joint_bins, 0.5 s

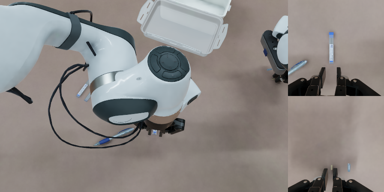R joints 35 16 -19 -145 16 158 -99, 443 -429 16, 0 -1 -100, 98 18 0, 14. L joints -46 34 -22 -109 19 139 -69, 252 -43 49, 0 1 -100, -17 -98 -1, 26. Camera 0 -3 799, 43 -1 -90, 0 -100 1

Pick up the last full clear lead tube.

128 128 128 128 128 128 128 39 128 138 133 135 130 131 132 75
